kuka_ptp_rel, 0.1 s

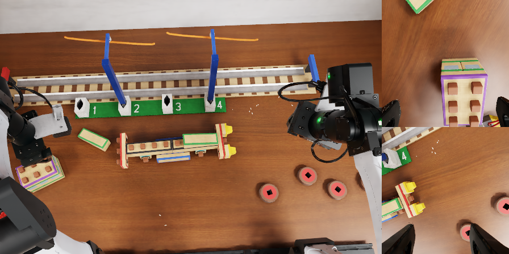R joints 2 74 83 -75 -5 25, 281 -227 257, 39 11 -92, -34 -91 -25, 48. L joints 26 103 86 -72 0 90, 302 394 134, 2 -1 -100, -91 -42 -2, 82. Camera 29 22 899, 37 -1 -93, -4 -100 0

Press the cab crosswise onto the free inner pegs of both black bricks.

R: GRIP(48.4)
L: PTP_REL {A1 1.60, A2 -0.28, A3 -0.49, A4 0.14, A5 -0.22, A6 0.97}
L: GRIP(83.0)
